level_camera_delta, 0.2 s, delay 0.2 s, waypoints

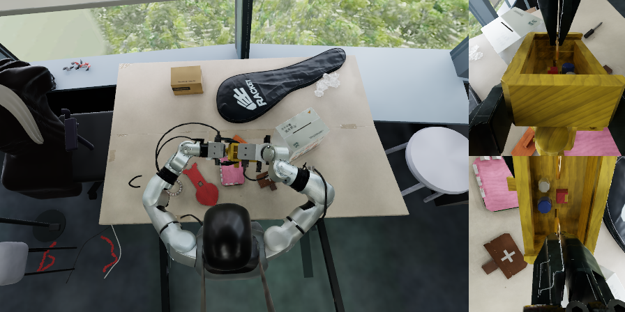R 64 838 304, -35 88 32, 6 -31 95, 2. L 3 845 312, 94 32 5, -6 33 -94, 62. Camera 1039, 0 94 33, 100 0 0

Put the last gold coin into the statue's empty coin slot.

R499501502500501500499 L500501500501501500459
